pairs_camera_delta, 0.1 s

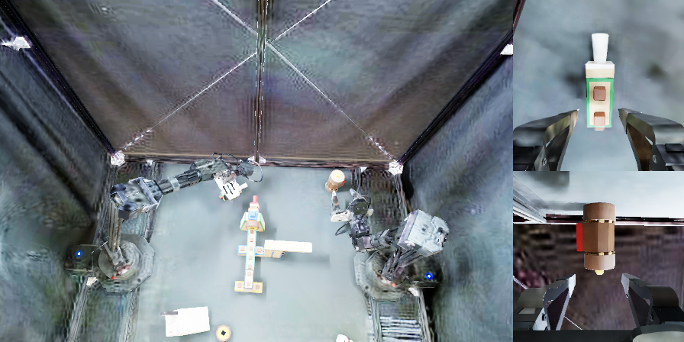R 328 89 1233, -15 -80 58, -99 12 -8, 60. L -119 81 1302, 1 42 91, 47 80 -37, 47. Camera 1246, 2 -44 -90

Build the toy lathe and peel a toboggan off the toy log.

R: position x=+0 y=+0 z=+0 rotation rx=+0.1 ry=-0.2 rz=-0.1 grip=+1 | L: position x=-7 y=+10 z=+11 rotation rx=-1.0 ry=-1.6 rz=+0.8 grip=+1
